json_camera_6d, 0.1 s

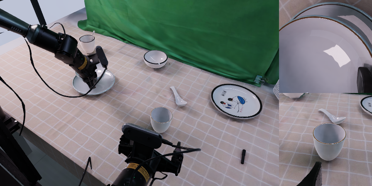R 46 122 540, 40 -32 86, 91 25 -33, 99. L -176 -52 829, 19 38 91, 37 83 -42, 5. Camera 604, 0 -73 -69
{"right": {"position": [0.046, 0.122, 0.540], "rotation": [0.113, -0.914, -0.389, 0.911, 0.252, -0.326], "gripper": 0.099}, "left": {"position": [-0.176, -0.052, 0.829], "rotation": [0.907, -0.421, -0.020, 0.374, 0.825, -0.424], "gripper": 0.005}}

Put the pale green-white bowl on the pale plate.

{"right": {"position": [0.046, 0.122, 0.540], "rotation": [0.113, -0.914, -0.389, 0.911, 0.252, -0.326], "gripper": 0.099}, "left": {"position": [-0.175, -0.052, 0.830], "rotation": [0.908, -0.419, -0.023, 0.372, 0.828, -0.421], "gripper": 0.000}}
